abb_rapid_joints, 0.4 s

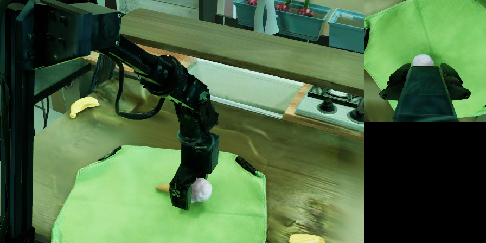R joints -7 14 29 1 46 78, 292 -36 28, 3 -1 -100, -100 -7 -3, 54. Camera -200 -296 515, 73 41 -55, 49 -87 0
MoveAbsJ [-6.8,14.2,28.7,0.7,45.8,78.2], vmax, fine, tool0;
g_MoveTo 54.2;

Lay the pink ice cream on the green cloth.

MoveAbsJ [-6.7,3.6,24.6,0.6,59.0,78.3], vmax, fine, tool0;
g_MoveTo 54.7;
